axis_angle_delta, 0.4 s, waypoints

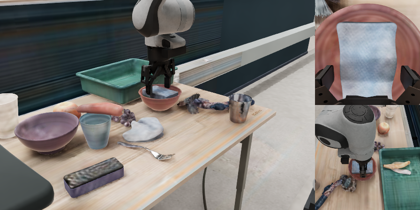R 598 -139 66, 1 -1 -100, 7 100 -1, 85. Camera 23 597 409, 57 -72 -40, -79 -62 0

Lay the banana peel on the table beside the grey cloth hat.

position: 2.2 0.1 7.2; rotation: 0.78 0.15 -0.61 1.7; gripper: 8.4
